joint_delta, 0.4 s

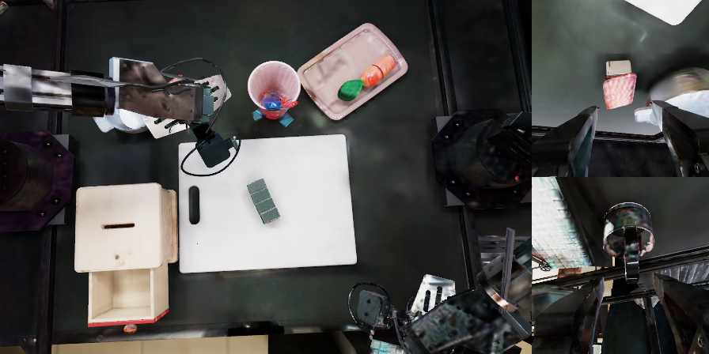R joints 46 13 21 27 73 50, -298 -313 86, -13 -48 -87, 96 -28 0, 47. L joints 6 16 16 27 72 56, 131 128 79, 37 22 -90, -48 87 1, 51. Camera -134 -23 712, 17 0 -99, -5 -100 -1

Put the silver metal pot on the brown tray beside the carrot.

R501511514504488490496 L500500500500500500501
